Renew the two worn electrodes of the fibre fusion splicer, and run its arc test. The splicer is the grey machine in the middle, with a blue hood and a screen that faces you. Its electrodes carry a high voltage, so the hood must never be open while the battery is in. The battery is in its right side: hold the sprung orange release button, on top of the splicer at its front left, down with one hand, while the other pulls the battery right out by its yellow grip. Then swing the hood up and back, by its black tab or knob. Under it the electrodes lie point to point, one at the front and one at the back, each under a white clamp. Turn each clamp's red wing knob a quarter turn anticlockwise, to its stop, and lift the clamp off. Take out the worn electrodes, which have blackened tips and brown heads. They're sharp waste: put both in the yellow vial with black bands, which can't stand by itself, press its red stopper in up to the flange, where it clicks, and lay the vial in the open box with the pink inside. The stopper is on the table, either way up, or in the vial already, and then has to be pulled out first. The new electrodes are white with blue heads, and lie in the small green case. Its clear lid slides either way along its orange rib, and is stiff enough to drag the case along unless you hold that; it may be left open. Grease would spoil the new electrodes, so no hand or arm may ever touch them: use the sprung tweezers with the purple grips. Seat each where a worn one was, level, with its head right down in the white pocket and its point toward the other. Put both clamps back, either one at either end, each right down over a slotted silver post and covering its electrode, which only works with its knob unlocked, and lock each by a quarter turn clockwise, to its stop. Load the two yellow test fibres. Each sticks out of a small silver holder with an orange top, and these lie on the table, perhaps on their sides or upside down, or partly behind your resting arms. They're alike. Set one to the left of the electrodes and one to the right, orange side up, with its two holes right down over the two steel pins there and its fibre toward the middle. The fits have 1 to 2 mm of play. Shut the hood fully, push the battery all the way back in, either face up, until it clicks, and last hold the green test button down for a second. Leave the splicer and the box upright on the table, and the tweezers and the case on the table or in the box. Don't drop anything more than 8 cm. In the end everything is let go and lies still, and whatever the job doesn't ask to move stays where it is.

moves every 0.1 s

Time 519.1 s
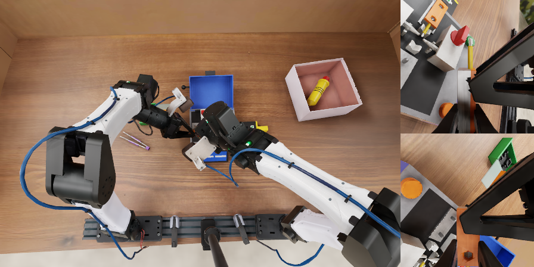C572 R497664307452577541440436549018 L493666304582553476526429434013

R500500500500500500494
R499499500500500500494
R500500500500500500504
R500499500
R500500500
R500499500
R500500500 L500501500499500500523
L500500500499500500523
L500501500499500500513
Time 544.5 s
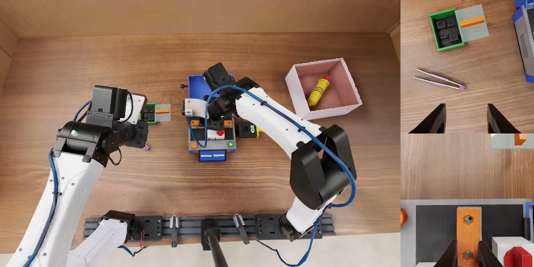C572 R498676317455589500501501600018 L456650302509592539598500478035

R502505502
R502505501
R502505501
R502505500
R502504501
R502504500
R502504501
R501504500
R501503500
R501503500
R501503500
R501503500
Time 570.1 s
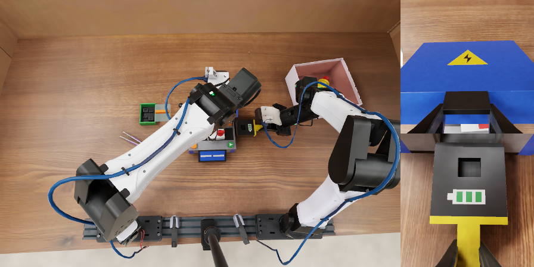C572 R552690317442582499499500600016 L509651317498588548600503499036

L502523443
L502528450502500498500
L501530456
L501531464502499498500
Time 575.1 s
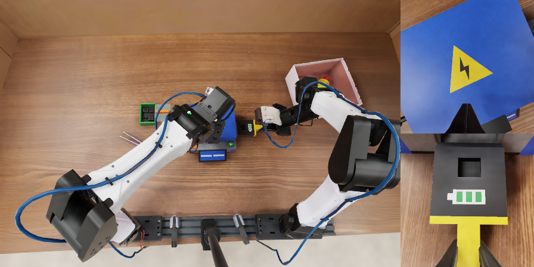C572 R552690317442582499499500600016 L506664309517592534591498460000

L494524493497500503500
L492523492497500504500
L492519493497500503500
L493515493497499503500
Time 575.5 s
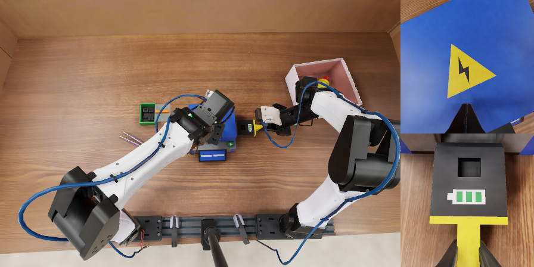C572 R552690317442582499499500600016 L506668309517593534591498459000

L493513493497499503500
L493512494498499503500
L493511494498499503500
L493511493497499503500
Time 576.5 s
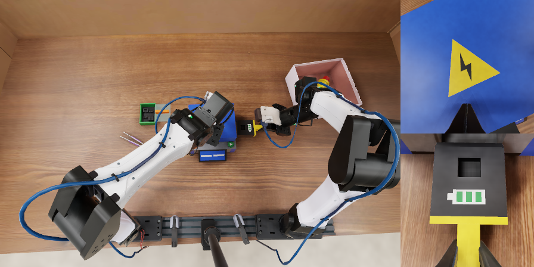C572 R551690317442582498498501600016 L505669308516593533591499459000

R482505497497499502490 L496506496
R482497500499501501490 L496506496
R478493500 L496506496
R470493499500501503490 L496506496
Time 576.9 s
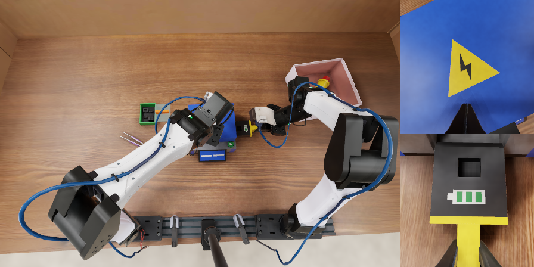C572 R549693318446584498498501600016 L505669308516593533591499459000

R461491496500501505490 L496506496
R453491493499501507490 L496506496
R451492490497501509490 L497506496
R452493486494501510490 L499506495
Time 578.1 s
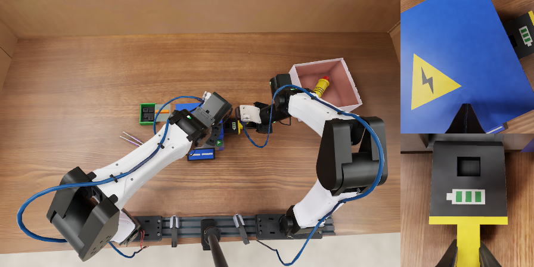C572 R539692320449586501500498600016 L504669309513593535592502461000

R473492485496498511490 L502506495497501500500
R473492485496498511490 L502506495497501500500
R473492485496498511490 L501506495497501500500
R473492485496498511490 L501506496497501500500
R487492486496498511490 L501506496497501500500
R501492487496498511490 L501506495497501500500
R515492488496498511490 L502506495497501500500
R527493492498498509490 L502506495497501500500
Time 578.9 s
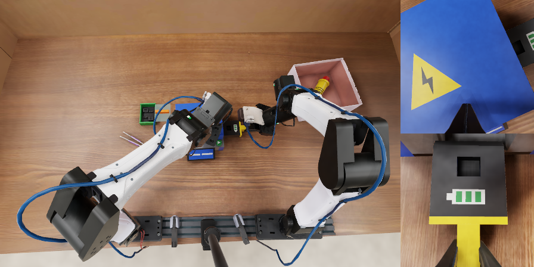C572 R541691317445583497498503600016 L504669309513593535592502461000

R537496500501499506490 L501506495497501500500
R540497504503498504490 L501506496497501500500
R526498504503498503490 L501506496497501500500
R513498503503498502490 L501506495497501500500
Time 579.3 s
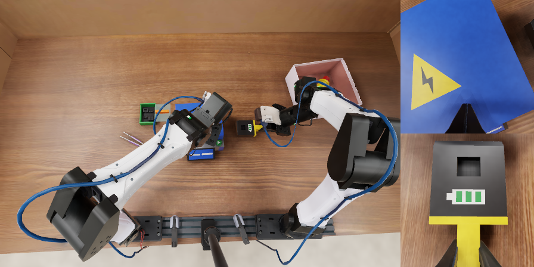C572 R553691317443582498499502600016 L504669309513593535592502461000

R503498501502498502490 L502506495497501500500
R500498500 L502506495497501500500
R500498500 L502506495497501500500
R500498500 L501506496497501500500
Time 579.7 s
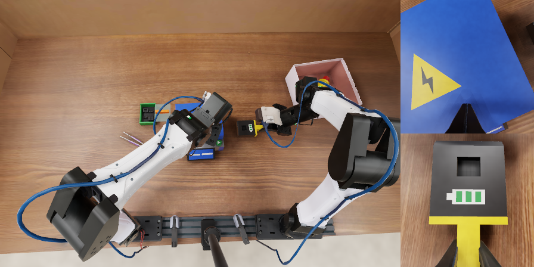C572 R553691317442582498497500600016 L504669309513593535592502461000

L501505496497501500500
L501506496497501500500
L502506495497501500500
L502506495497501500500
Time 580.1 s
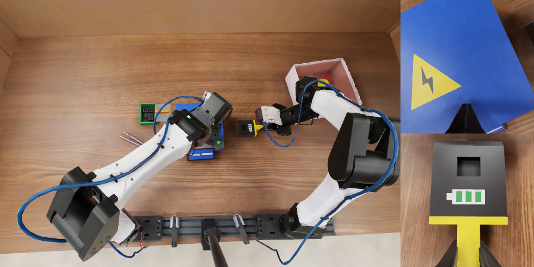C572 R553690317441581498497500600016 L504669309513593535592502461000

L501506495497501500500
L501506496497501500500
R487500502 L501506496497501500500
R474501504499500500490 L502506495497501500500
R470501503498499500490 L502506495497501500500
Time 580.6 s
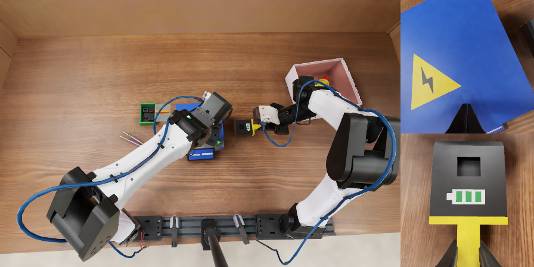C572 R549690318441581497496501600016 L504669309513593535592502461000

R471501502 L502506495497501500500
R480501503 L501506496497501500500
R485501504 L501506496497501500500
R490500503 L501506495497501500500
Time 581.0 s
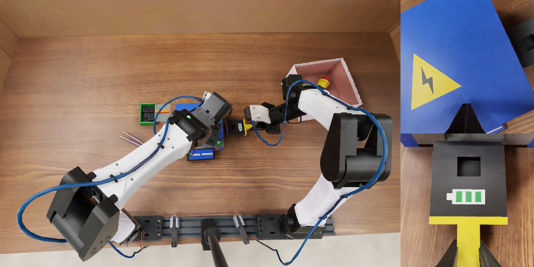C572 R543691318441581495495503600016 L504669309513593535592502461000

R493500502 L502506495497501500500
R495500502 L502506495497501500500
R496500502 L501506495497501500500
R496500502 L501505496497501500500
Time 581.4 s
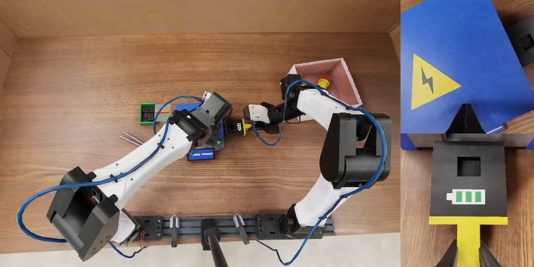C572 R543691318441581495496503600016 L504669309513593535592502461000

R496500501 L501506496497501500500
R497500501 L501506496497501500500
L502506495497501500500
L502506495497501500500
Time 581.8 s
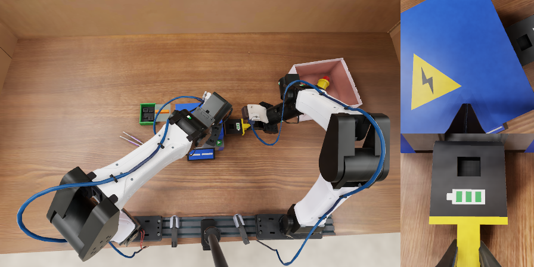C572 R542691318441581495496503600016 L504669309513593535592502461000

L502506495497501500500
L501506496497501500500
R497501501501500500490 L501506496497501500500
R494501503502500500490 L501506495497501500500
R494501501 L502506495497501500500
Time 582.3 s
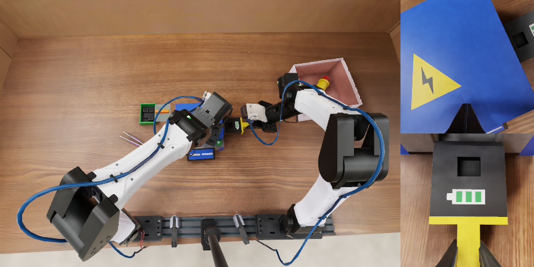C572 R541691320441581497496500600016 L504669309513593535592502461000

R495501499 L501506495497501500500
R498501498 L501506495497501500500
R499501498 L501506496497501500500
R500501498 L501506495497501500500
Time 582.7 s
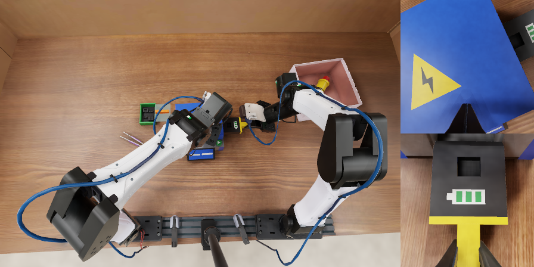C572 R540691320441581497496500600016 L504669309514593535592502461000

R500501498 L502506495497501500500
R500501498 L502506495497501500500
R500501498 L501506496497501500500
R500501498 L501506496497501500500
R500501498 L501506495497501500500
R500501498 L502506495497501500500
R500501498 L502506495497501500500
R500501498 L501506495497501500500
R500501498 L501506496497501500500
R500501498 L501506496497501500500
R500501498 L502506495497501500500
R500501498 L502506495497501500500
L501506495497501500500
L501506496497501500500
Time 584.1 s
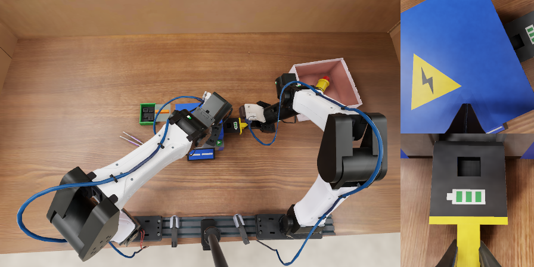C572 R540691319441581497496501600016 L504669309514593535592502461000

L501506496497501500500
L501506495497501500500
R498497500501500500490 L502506495497501500500
R497495501502500500490 L502506495497501500500
R495492502503500500490 L501506495497501500500
R496490503504500500490 L501505496497501500500
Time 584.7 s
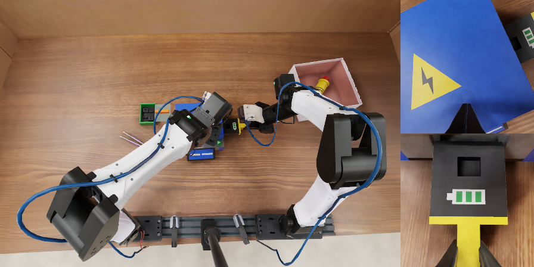C572 R539692319441581497496501600016 L504669309514593535592502461000

R495489503503500500490 L501506496497501500500
R493489503503500500490 L501506495497501500500
R492489503503500500490 L502506495497501500500
R490489503503500500490 L502506495497501500500
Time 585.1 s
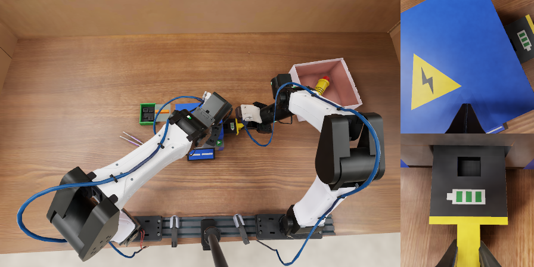C572 R536691319441581496495501600016 L504669309514593535592502461000

R492490503503501499490 L501506495497501500500
R493490503503501499490 L501505496497501500500
R494490502503501499490 L501506496497501500500
R494490503503501499490 L502506495497501500500
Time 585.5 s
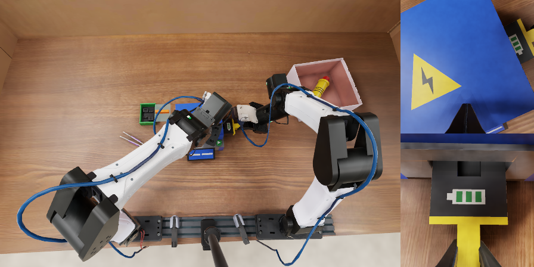C572 R533691319441581496495501600016 L504669309514593535592502461000

R494490503503501499490 L502506495497501500500
R497490503503501499490 L502506495497501500500
R500490503503501499490 L501505496497501500500
R502491504504501499490 L501506496497501500500
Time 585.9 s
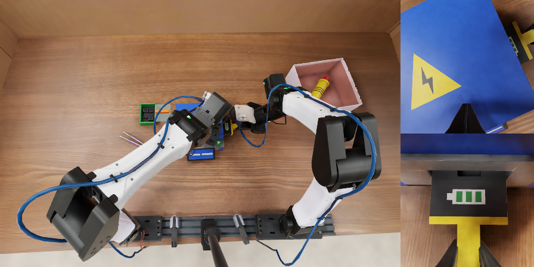C572 R532691319441581496495501600016 L504669309514593535592502461000

R502491504504501499490 L501506496497501500500
R502490504504501499490 L502506495497501500500
R502490504503501499490 L502506495497501500500
R501492504503500499490 L501506495497501500500
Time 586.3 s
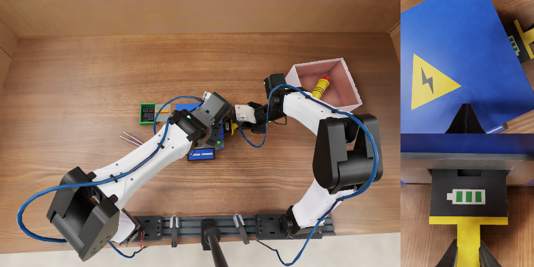C572 R532691319442582498496500600016 L504669309514593535592502461000

R500493503 L501506496497501500500
R499493502 L501506496497501500500
R499494502 L502506495497501500500
R498494502 L502506495497501500500
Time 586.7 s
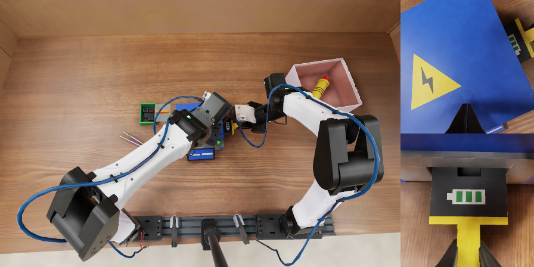C572 R533690319443582498496499600016 L504669309514593535592501461000

R498494502 L502506495497501500500
R498494502 L501506496497501500500
R500500500500500500490 L501506496497501500500
L501506496497501500500
L502506495497501500500
L502506495497501500500
R497502499499500501490 L501506495497501500500
R495503499 L501506496497501500500
R494504498498500502490 L501506495497501500500
R492504498 L502506495497501500500
R489504498 L502506495497501500500
R486504498 L501505496497501500500
R485504498 L501506496497501500500
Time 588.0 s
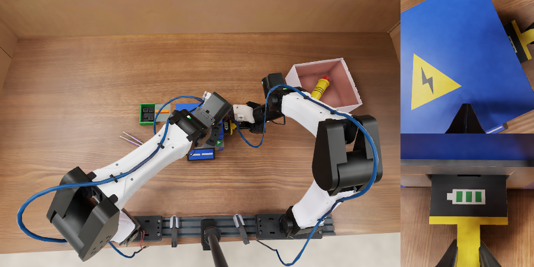C572 R531690319443582498496500600016 L504669309514593535592501461000

R485504498 L501506496497501500500
R486504498 L502506495497501500500
R489504498 L502506495497501500500
R489504498 L501506495497501500500
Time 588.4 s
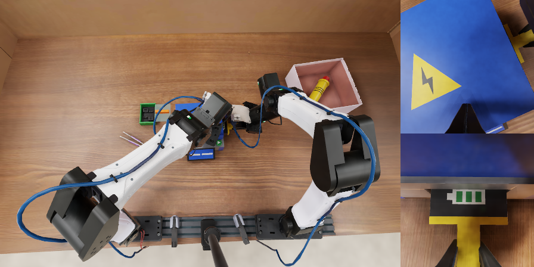C572 R529690319443582498496500600016 L504669309514593535592501461000

R487504498 L501505496497501500500
R486504498 L501506495497501500500
R485504498 L502506495497501500500
R485504498 L502506495497501500500
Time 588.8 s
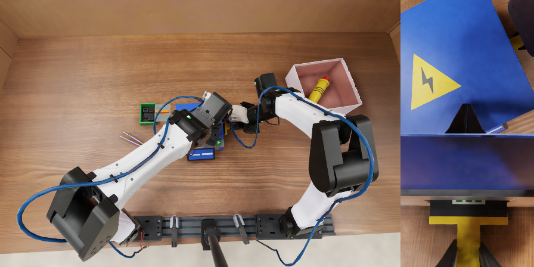C572 R526690319443582498496500600016 L504669309514593535592501461000

R486504498 L501506496497501500500
R486504498 L501506496497501500500
R486504498 L501506495497501500500
R487504498 L502505495497501500500
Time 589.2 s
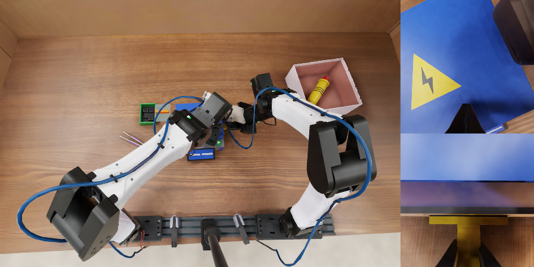C572 R524690319443582498496500600016 L504669309514593535592501461000

R489504498 L502506495497501500500
R491504498 L501506496497501500500
R492504499 L501506496497501500500
R493504499 L501506496497501500500
R493504499 L502505495497501500500
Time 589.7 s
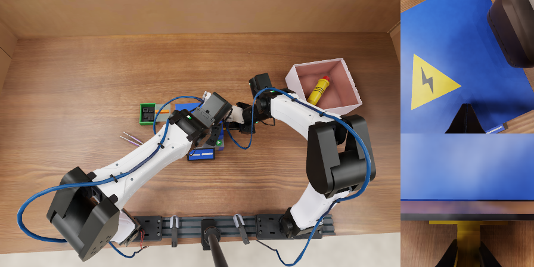C572 R523690319443582498496500600016 L504669309514593535592501461000

R493504499 L502506495497501500500
R494504499 L502506495497501500500
R496504499 L501506496497501500500
R497504499 L501506496497501500500
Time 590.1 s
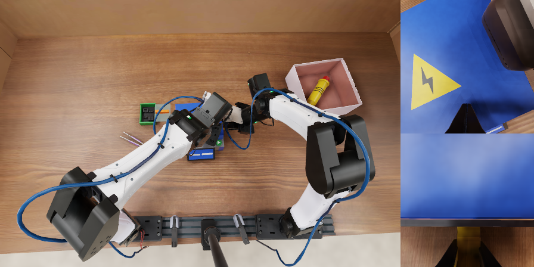C572 R522690319443582498496500600016 L504669309514593535592501461000

R497504499 L501506496497501500500
R497504499 L485487496499498499500
R497504499 L469468496501495498500
R497504499 L445461498505491497540
R497504499 L433456507513488496540
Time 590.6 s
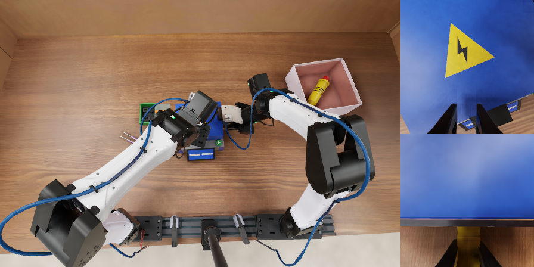C572 R522690319443582498496500600016 L492666306512594532595499468028

R498502499 L426456511516488496540
R500501500 L424460511516489498540
R502501499 L424464513516490499540
R505501499 L425465513516491500527
